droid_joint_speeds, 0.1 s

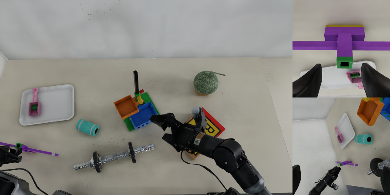R joints 35 58 -58 32 40 56, 219 -61 354, 47 73 -50, -31 -40 -86, 101. L joints 68 98 -55 -39 56 -77, 213 535 117, 48 -14 -87, 22 98 -3, 51. Camera -2 -7 1046, 43 -1 -90, -2 -100 0

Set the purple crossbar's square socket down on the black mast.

[0.00, 0.00, 0.00, 0.00, 0.00, 0.00, 0.02, 0.00, 0.00, 0.00, 0.00, 0.01, 0.01, 0.50]
